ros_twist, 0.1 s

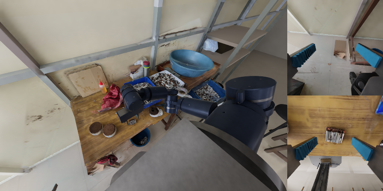R 416 -179 44, 0 0 -100, -6 -100 0, 76. L 414 424 -108, 72 -1 -69, 0 -100 1, 92. Base. Head -38 50. Camera 139 -50 656, 51 -41 -76, -62 -78 1

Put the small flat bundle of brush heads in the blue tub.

right_twist: {linear: {x: 0.000, y: 0.000, z: 0.000}, angular: {x: 0.00, y: 0.00, z: 0.00}}
right_gripper: {position: 0.077}
left_twist: {linear: {x: 0.000, y: 0.000, z: 0.000}, angular: {x: 0.00, y: 0.00, z: 0.00}}
left_gripper: {position: 0.092}
cmd_vel: {linear: {x: 0.000, y: 0.000}, angular: {z: 0.00}}
head: {pan: 0.00, tilt: 0.00}
